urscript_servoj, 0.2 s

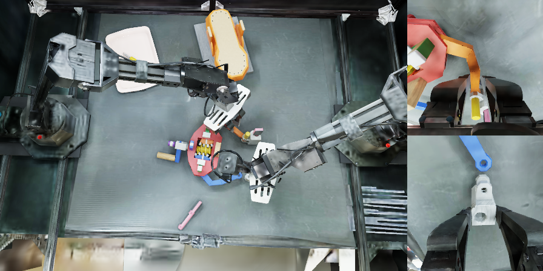R joints 23 10 21 -1 59 33, -148 -140 51, 1 -1 -100, 99 -16 1, 28. L joints 6 31 -11 -12 57 -131, 3 -67 46, -16 -20 -97, 78 -63 0, 14. Camera -284 22 937, 28 0 -96, 2 -100 1
servoj([0.4045, 0.1771, 0.3582, -0.0091, 1.0296, 0.5837]) # right
rq_move(152) # right
servoj([0.0979, 0.5448, -0.1946, -0.2044, 0.9967, -2.2868]) # left
rq_move(204) # left

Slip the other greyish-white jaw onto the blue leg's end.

servoj([0.3963, 0.1873, 0.3402, -0.0087, 1.0375, 0.5742]) # right
rq_move(255) # right
servoj([0.0906, 0.5552, -0.1946, -0.2034, 0.9999, -2.2855]) # left
rq_move(255) # left
